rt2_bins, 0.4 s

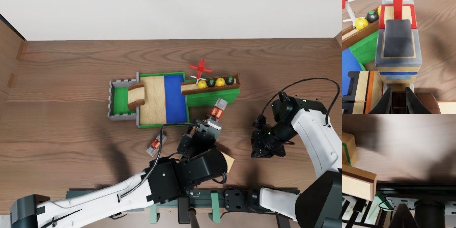R 154 -243 121, -34 29 -90, -28 -94 -20, 0. L 200 -58 239, 71 -40 -58, -49 -87 0, 13. Camera 60 37 806, 34 2 -94, 0 -100 -2

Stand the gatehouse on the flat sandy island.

0 127 122 118 184 122 139 255 128 128 128 128 128 128 255
